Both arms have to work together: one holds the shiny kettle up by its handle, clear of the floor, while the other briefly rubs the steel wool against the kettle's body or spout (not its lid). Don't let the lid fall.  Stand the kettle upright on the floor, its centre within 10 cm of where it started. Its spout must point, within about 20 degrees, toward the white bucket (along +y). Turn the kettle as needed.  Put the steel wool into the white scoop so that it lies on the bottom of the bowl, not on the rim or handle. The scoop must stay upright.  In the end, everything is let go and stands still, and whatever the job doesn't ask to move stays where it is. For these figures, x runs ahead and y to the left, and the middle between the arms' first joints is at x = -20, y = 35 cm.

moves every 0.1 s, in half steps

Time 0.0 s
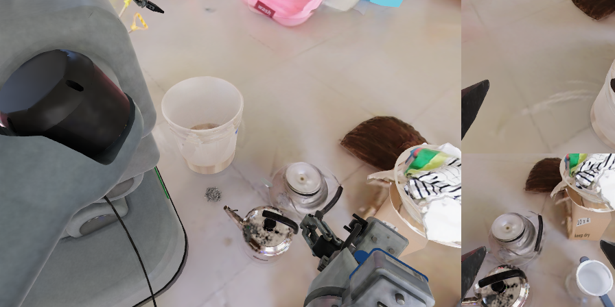C555 R551605285550559563579499438102e428569217 L440599483580557516516505401101e320570404

R488512507504496500500 L509504486498502495500
R474526517510492503500 L517506473494502488500
R451554532516484503500e481480502 L543512456487504481500e497498488
R435570544521476503500e483484503 L564514444483506474500e499500497
R419582550520472505500 L574522442478506476500
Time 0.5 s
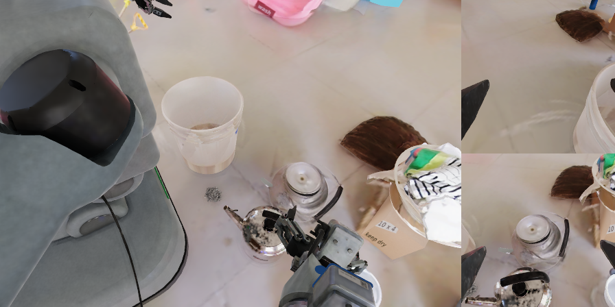C555 R540615294539550577587506452102e425567218 L450601474589545509513493401101e320572403

R423578554517470502500 L582516449477504478500
R422574560512468497494 L589510454477504478500
R423572563509466495494 L593508454476506480500e519518553
R422570567505464494495 L592508456476504484500e521510563
R423570567503464490500 L589512454478504490500
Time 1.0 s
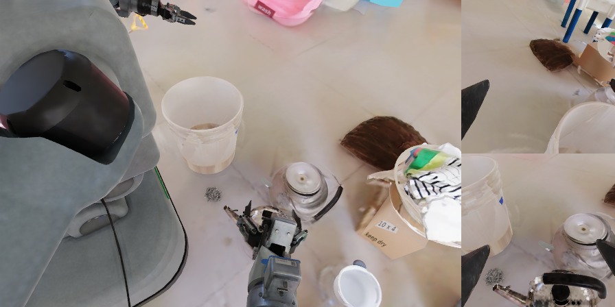C555 R520634309515542589598503482096e430571217 L473604464595530499509470405101e325578414

R427568569499464488500 L587510448477504491500
R429568570495464487500 L589508445479504492500
R431566571489466486500 L585510439479506497495
R432566572487466485500 L580512434479506501495
R434566573485466484495 L574512429482506505500
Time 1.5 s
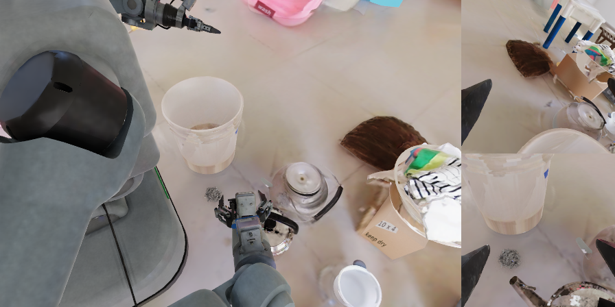C555 R504651324496549587599490510096e440575215 L492607452596527492506454412098e333582429

R439570568484468483495 L568512422484508506500e546492575
R442570565481470484495 L562512417485510508500e550486577
R448572562476474486500 L554514415487508514500
R454572560476476486500 L545512415489508515500
R457570557477478487500 L537510414490510515500
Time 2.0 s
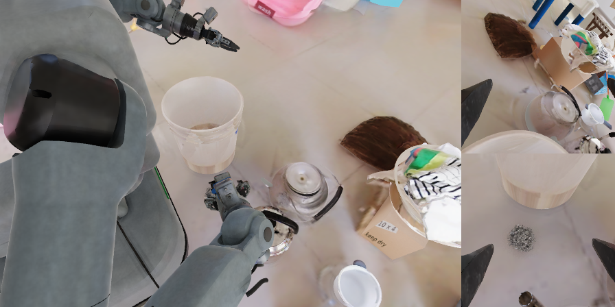C555 R491674339484571569590481539091e459586218 L508612430591537482508442419097e348580448

R462574551475482488500 L530512419492510516500
R468574549474484490500 L525510419495510515500
R470580550474486490495 L520510421495510515500
R476586546470488488495 L517506422495510515500
R476594542467490491495 L516506421497510516495
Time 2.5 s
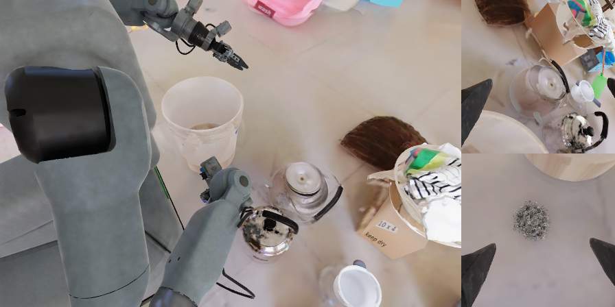C555 R485694347486587547583484554087e468605231 L512617413583549475512439422097e361586455

R478596541469492492500 L515506418496510518495
R485584531472494493500 L510504427498508514500e572530517
R487570523478496496500e487560578 L508500442499508511500e560508522
R496548513484498497500e473544556 L503502461500506509500
R491530509491502500500 L505498476
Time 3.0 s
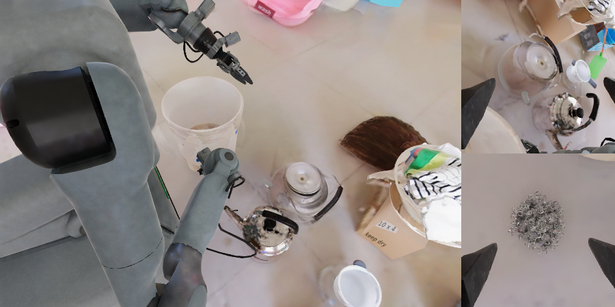C555 R482714354490596525579493560085e468623252 L514619397574560469516439422092e377595458

R499514502 L502498487e511492510
R497504501 L501498494e506486512
hold
hold
hold
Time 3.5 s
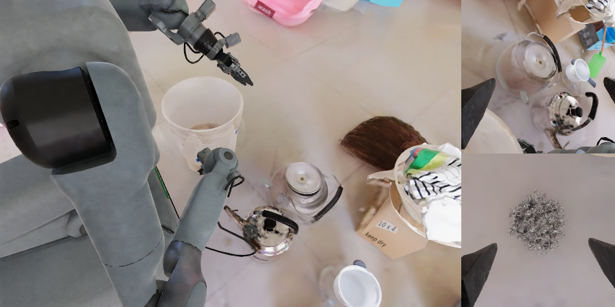C555 R482715354491597524580493560085e468624254 L514619396574560468516439422092e378594459

hold
R498512504500498500500
R496522505500496500500
R491542509498492499500
R488558512498488499500e470522534
R486554511499490502500e464522534
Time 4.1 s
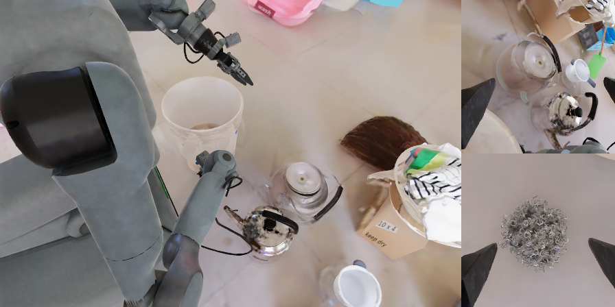C555 R480724357490597523575492565085e465627258 L514619396574560468515439422092e378594459

R485544504498494504500
R496530500
R499518502498496499500
R499508502500498500460
R499502502500500500460e488502503
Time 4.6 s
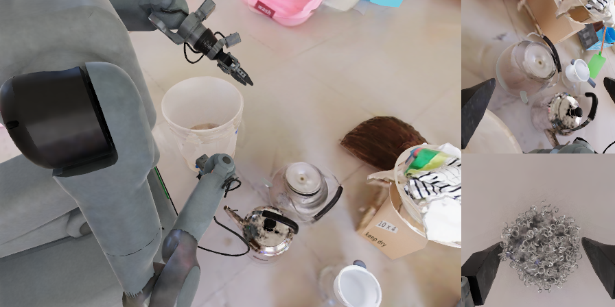C555 R479729357489597522574493567064e463628261 L514619396574560468515439422092e378594459

R500500500500500500460e486502502
R497500501500500500460
R498500499500500500462
R496500498500500500462
R498500499500500500462
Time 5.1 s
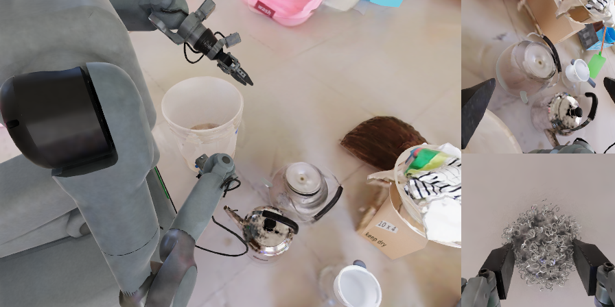C555 R479729357489597522574493567049e462629262 L514619396574560468515439422092e378594459

R498500499
R501500498
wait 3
R502486496 L502502487501502503500
R503474495502500501490 L504504478
R505446489503504504490 L510506452502504505500
R506426483504506506490 L511512435505506509500e578534495
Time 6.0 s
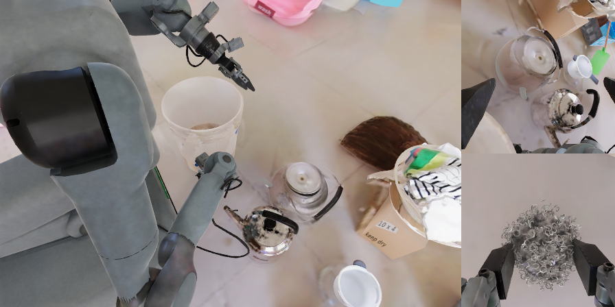C555 R479722355487597523575494566049e461626257 L515621390571563469517441421092e387600457

R506400474513512511490 L520516403508512506500e609546486
R501382465517520515490e467458426 L526526386513514506500
R500384453520526518490e449446420 L529532374515518505495
R496390454523530522490 L533536380519518502495
R501406443521532521490 L532544387521520497494e613522454
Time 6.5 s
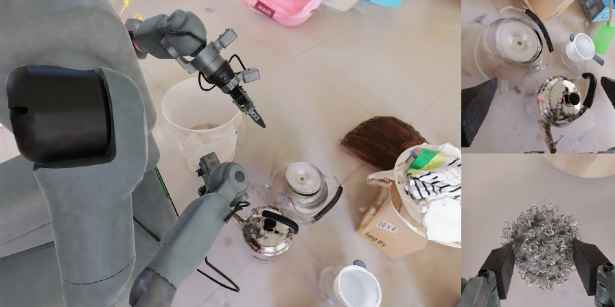C555 R477694346477588543588499548049e451613239 L522628362565569469507454412088e417613446

R500416440521532521490 L530552386522524495500e604508459
R502430430522536519490 L527558393526524492500
R505438425522538519490 L525560392528526489500
R508450415519542520490e395412470 L518566393528528489500e584490458
R513460409518544518490 L516568397528528489500e586478464
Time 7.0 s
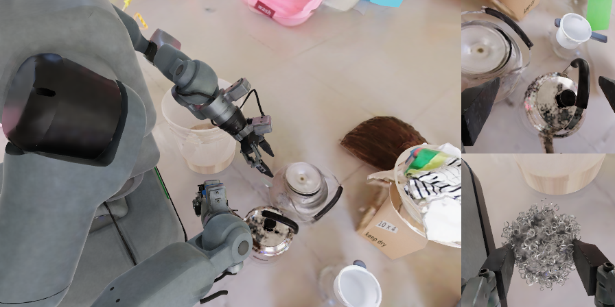C555 R478676330481571568598510517049e428594228 L529641334566569470482476405085e440614434

R521480392515546514490 L513568404529530485495
R529494383515548511490 L506568403527532484495
R530512395506540505490 L500562420524526487500
R529522412502530501490 L499550437519520489500e557474470
R521514446503520499490 L499534460512514494500e548470483
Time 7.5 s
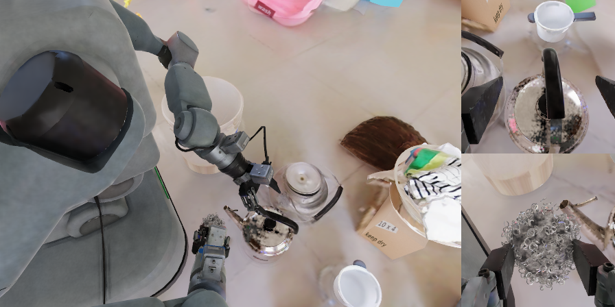C555 R484675309501563578598515487049e410583231 L531654314567567468460496408081e454610425

R515512465500512500490 L504522478509510495500
R507506486 L504510491504504497500
R503502495 L500504496
hold
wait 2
L503510499
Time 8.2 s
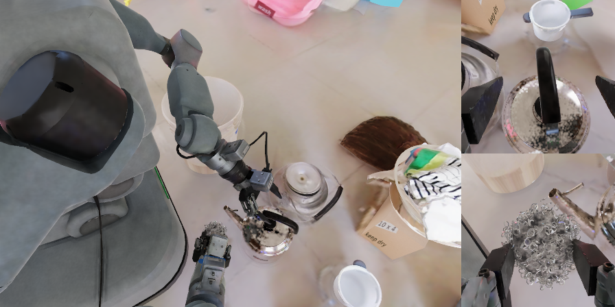C555 R486676304505563578597515482049e409583232 L531656311567567467456500410081e457608423

L505520498
L509542495502500501486
L508556493502498501486
L505556494501498503478
L504548495501500503485
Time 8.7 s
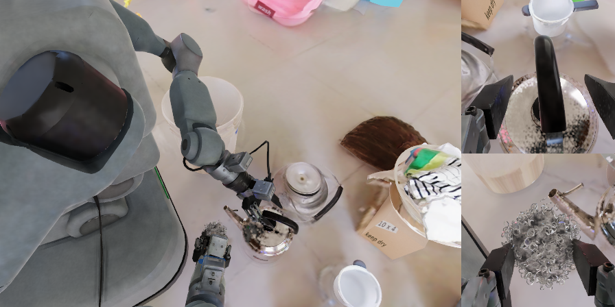C555 R486676304505563578597515482049e409583232 L533666310567567468457501410060e457609421

L505530498500500500486
L501520498500500500492
L496512498500500500460
L496506498500500500460
L496502498499500502462
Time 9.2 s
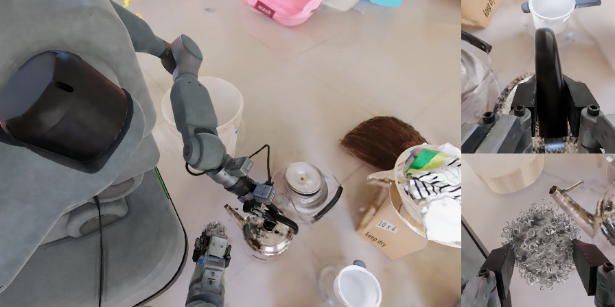C555 R486676304505563578597515482049e409583232 L534669310567567468456501410019e457610420

L498502499499500502480
L498502499500500500483
L498502499500500500483
L498502499500500500483
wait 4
R505504494500502500490 L498494499
R512506488500506500490 L497488501
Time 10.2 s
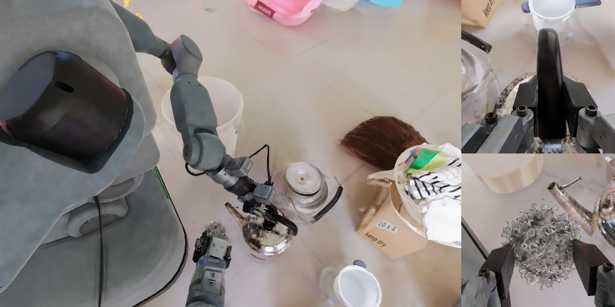C555 R486676304505563578597515482049e409583232 L534669310567567468457501410018e457610420

R523512475502510501490 L496472500500502500490
R532518466504514502490 L498456499500504500490
R546524455503522504490 L495436497498510499490
R557526454504526506490 L493420497495516496490
R568524459504528506490 L492418498496518494490
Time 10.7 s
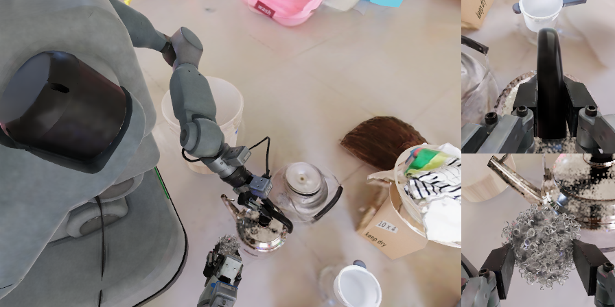C555 R496680296516560578593518467049e410587234 L530663310563569464450500413018e458607425

R574520467506528505490 L491420500498516495490
R563512475506522505490 L502428501498508495490
R552508479505518504490 L513436502e529456514
R536504486504510502490 L515452501e533454509
R522502491502506501490 L516462499500498496490
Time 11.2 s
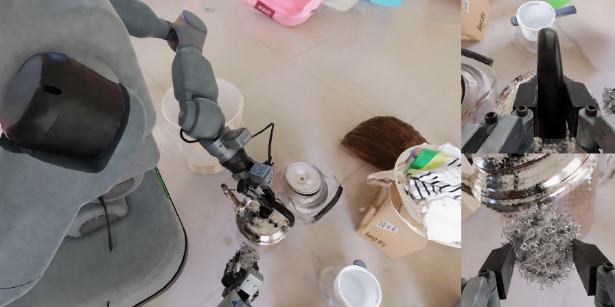C555 R510683290528557577584524452049e414594235 L529650312561568460445501416018e463598430

R511502496 L509476495
R505500498 L506480492e509488500
L505480494e508488502
L507482495
L504484495
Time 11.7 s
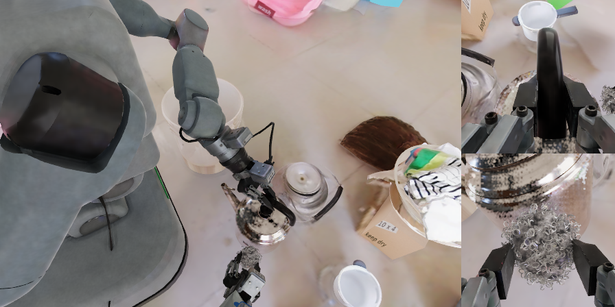C555 R511683290529557577584524451049e415595235 L529650312561569461446501416018e464596430

L504484495
L506486496
L505490498
L503494499
hold
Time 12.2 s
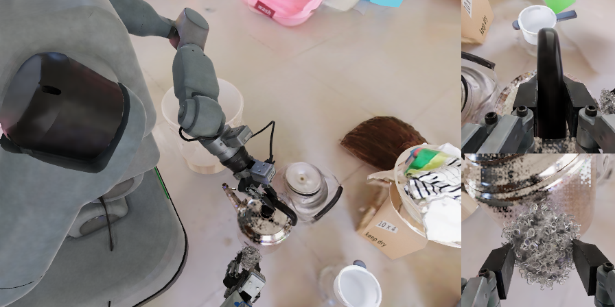C555 R511683290529557577584524451049e415595235 L530648311562568460445501416018e464596430

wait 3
R503500504
R503500508
R504500511
R503500512
R504500511
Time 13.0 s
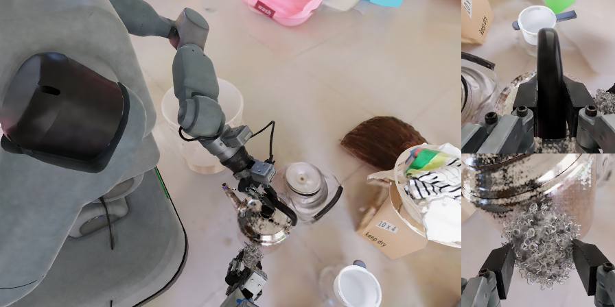C555 R513683291529557577584524451049e415595236 L530648311562568460445501416018e464596430

R502500510
R501500512
R503500512
R503500512
R503500512
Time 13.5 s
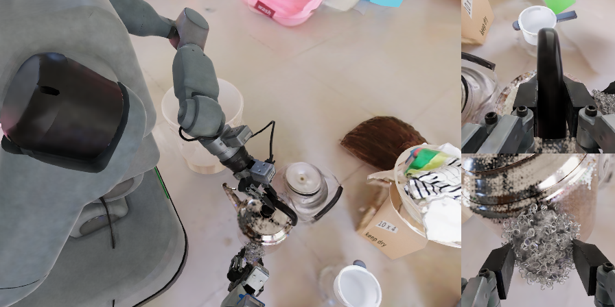C555 R514683293529557577584524451049e416596236 L530648311562567460445501416018e464596430

R503500512
R503500512
R500500500
R500500500
hold
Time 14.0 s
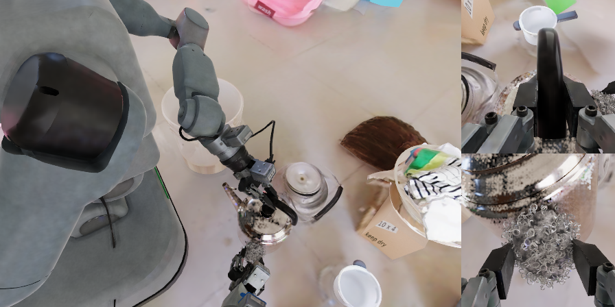C555 R514684293529557577584524451049e416597236 L530648311562567460446501416018e464596430

hold
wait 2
R500512504
R502524505
R500544504
R500556504
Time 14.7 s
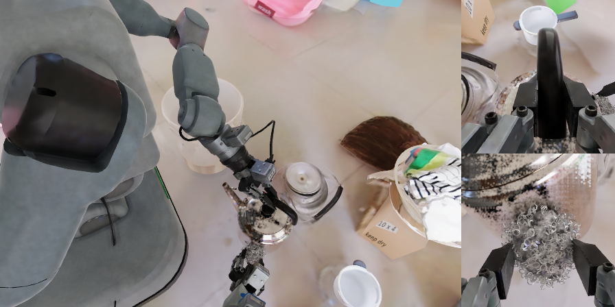C555 R515688294529557577584524451049e418599237 L530648311562567460446501416018e464596430

R499548506
R500536504
R501506503
R499482502
R499456502
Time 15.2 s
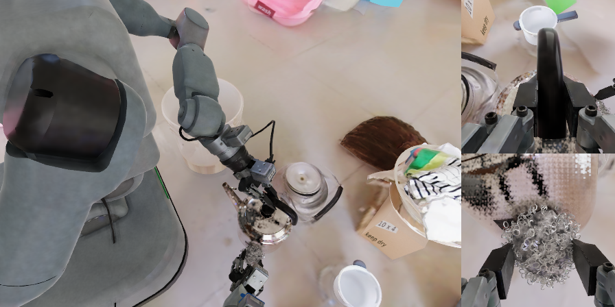C555 R515693294529557577584524451049e420601238 L530648311562567460446501416018e464596430

R499440502
R499446502
R499460502
R498492504
R500516504
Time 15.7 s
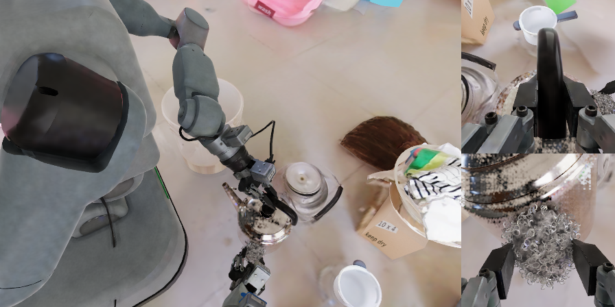C555 R515685293529557577584524451049e417597236 L530648311562567460446501416018e464596430

R500542504
R499556506
R499548506
R500536504
R498506504
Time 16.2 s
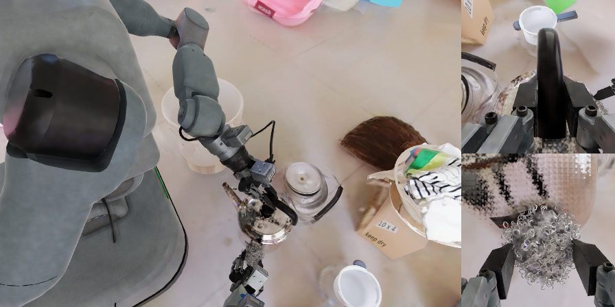C555 R515695294529557577584524451049e420602238 L530648311562567460446501416018e464596430

R498482504
R499456502
R499440502
R499446502
R499460502
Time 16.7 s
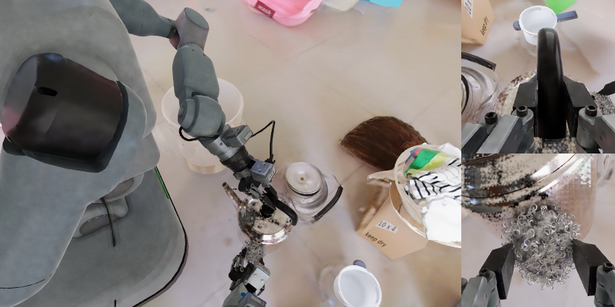C555 R515686294529557577584524451049e417598236 L530648311562567460446501416018e464596430

R498490504
R500516504
R500542504
R499556506
R499548506
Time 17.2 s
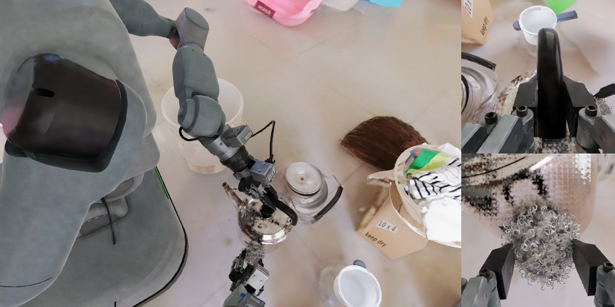C555 R515692294529557577584524451049e419601237 L530648311562567460446501416018e464596430

R500536504
R500520504
R498506504
hold
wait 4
R498498481497500501490 L501504498500504500490
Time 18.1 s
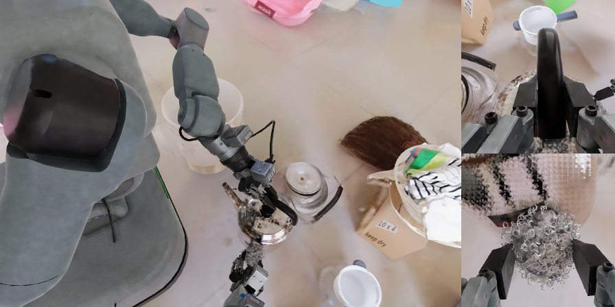C555 R515696294529557577584524451049e422603237 L530648311562567460445501416018e465595430

R498496459495500502490 L501508498
R544490437485496504490 L501516503500508500490
R590488423477494507490 L505522509501512498490e512464521
R624482435472494507490 L511526514504516497490e517452526
R627488452471494506490 L515524514506522496490
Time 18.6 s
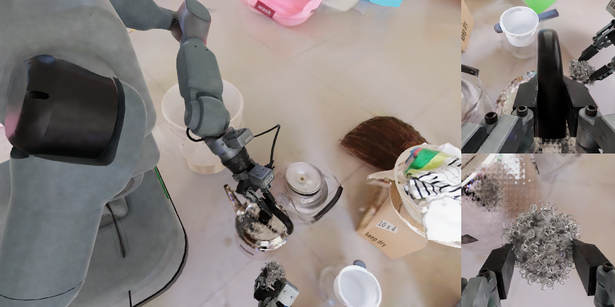C555 R529694281522569569584521451049e434600230 L528651308556567451436498423018e466591433

R631490467471494504490 L518526513505526498490
R633494473471494506490 L521528512505528498490
R633500477471496506490 L525540512505528498490
R630504478470498503490 L526550510504528497490
R622512481470500503490 L524560514504518497490
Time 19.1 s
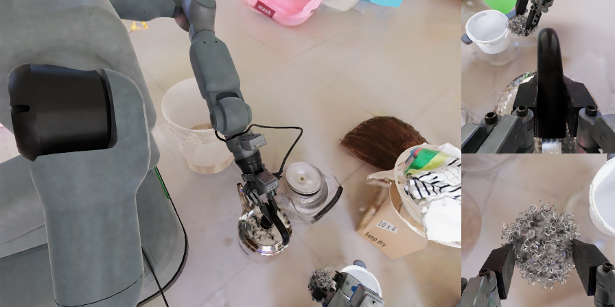C555 R564693273515587546586511451049e470599227 L529659305539566436415499447018e470582435

R621514483471502501490 L523566518504506500490e494526490
R616520485470504499490 L517552515e486536493
R611526487470504499490e606502551 L509534509502498501490
R590530492474506499490e586506552 L510518507
R574532489475508497490 L511514510
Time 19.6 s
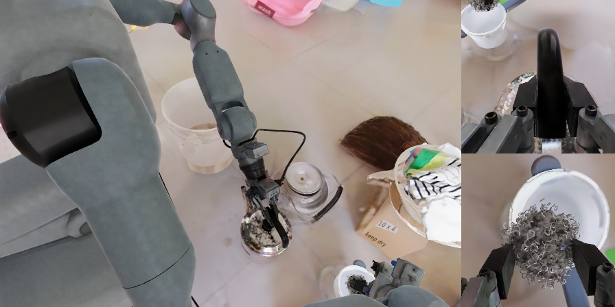C555 R589699270517596524585498448049e494600237 L531668306538567436414500449018e469586433

R543528494483506498490 L506516510e486522502
R525518499491504500490 L505514509e484524501
R513508491494504499490 L508508511
R503504493 L510506511
R499502493 L509506513
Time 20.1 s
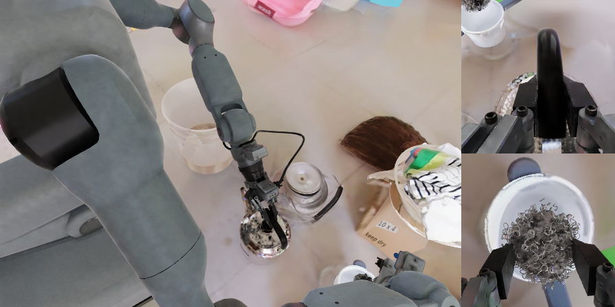C555 R596703270519597515584492446049e500602242 L530669305538567436414500450018e467589433

R498502495 L509506513
R498502495 L509506513
R498502495 L509506513
R500500496 L508506511
L505504507
L504504506
L502504505
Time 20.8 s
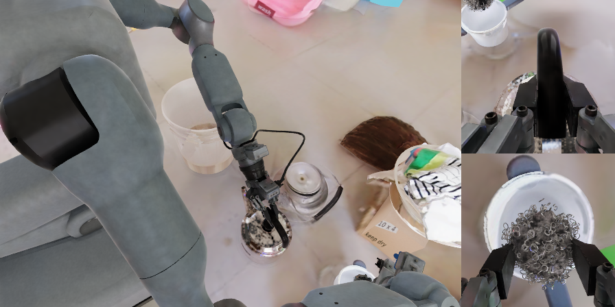C555 R595703270519597514583492445048e500602242 L531669306538567436414501449018e467589433

L500504504
L501504503
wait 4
R502508501 L499502502500500500523
R501518503 L499502502500500500523
R503534508 L498500499499500502537
R504546511 L495498496499502502524
R504550511 L489482510500502500519
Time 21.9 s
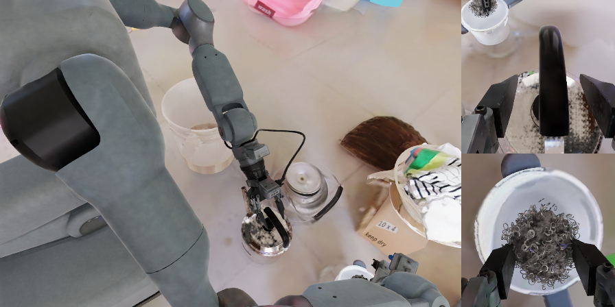C555 R596710270519597514583492445048e501605247 L531670307538567437414501449058e466588434

R505548509 L484466524498500499509e480496533
R505548509 L476430542498500499514e468480558
R505548509 L465402550497500501511
R503540508 L469400541498502499512
R504532506 L476414531499502497507
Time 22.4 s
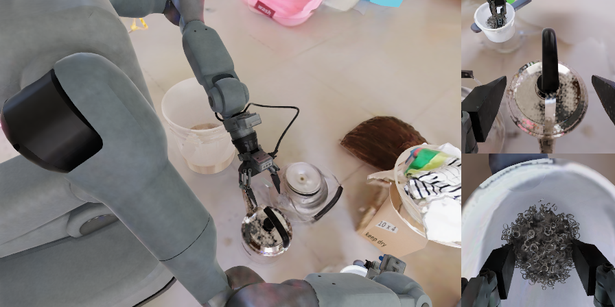C555 R597722272519597514583492445048e504608255 L525653319538568437414500448076e460582446

R505520504 L482442518498502499506
R503512504 L488462512e501456521
R503504504 L494482504e506466510
R501502503 L499494502
R500500504 L496500498
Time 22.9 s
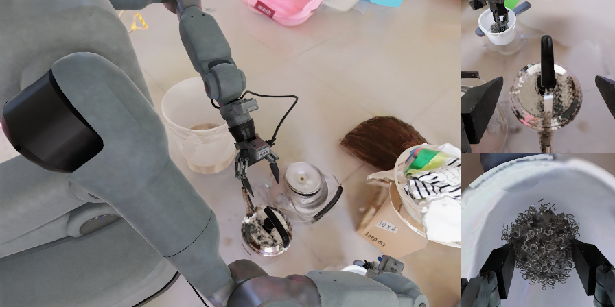C555 R597724272519597514583492445048e506609257 L524647321538567437414500449081e459575450

R500500504 L496498498
R500500504 L496498498
hold
hold
hold
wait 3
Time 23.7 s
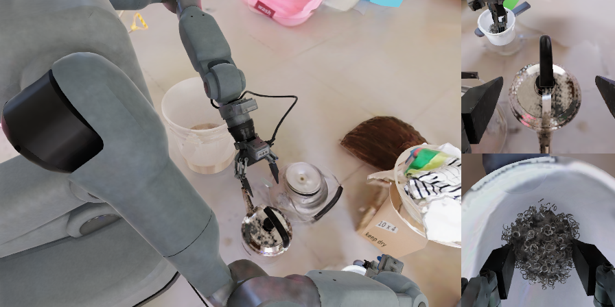C555 R597724273519597514583492445048e506609257 L523647321538567436414500449081e459575450

R502500501500500500514
R502500501500500500511
R500500500500500500508
hold
hold
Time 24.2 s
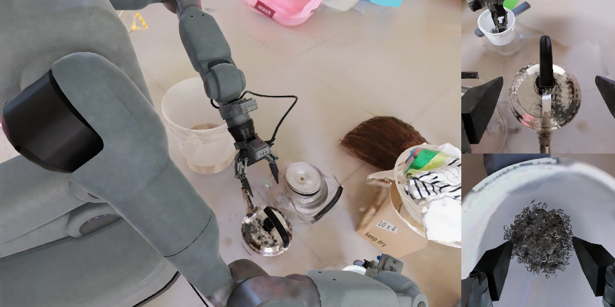C555 R597724273519597514583492445057e506609257 L523647321538567436414500449081e459575450

hold
hold
R498478495
R495458493
R493424486
R486404487
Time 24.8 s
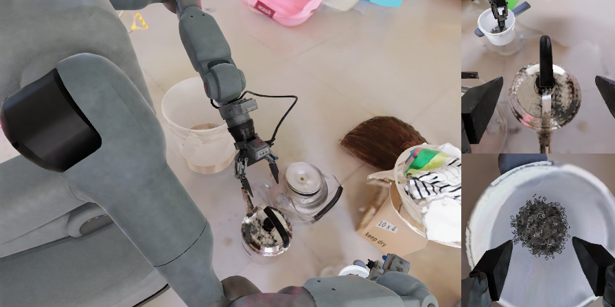C555 R595713271518597514583492445057e502606249 L523647321538567436414500449081e459575450

R487394485
R485396489
R488418492
R492438494
R493470497
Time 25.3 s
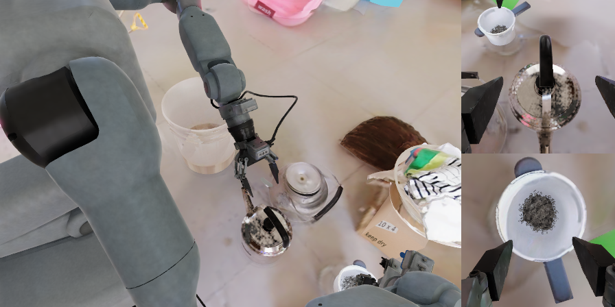C555 R593694268519597514583492445057e497597236 L523647321538567436414500449081e459575450

R499490497
hold
hold
hold
hold
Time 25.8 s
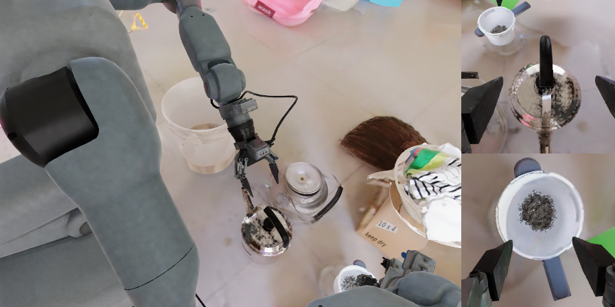C555 R593692268519597514583492445057e496596236 L523647321538567436414500449081e459575450

hold
hold
hold
hold
hold
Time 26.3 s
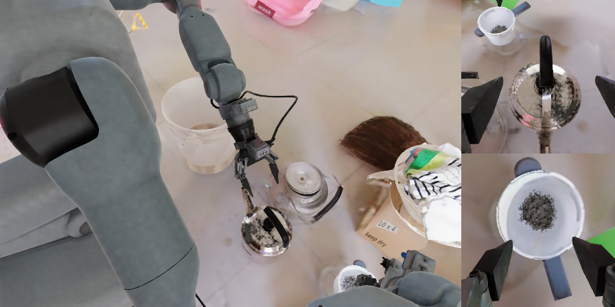C555 R593692268519597514583492445057e496596236 L523647321538567436414500449081e459575450

hold
hold
hold
hold
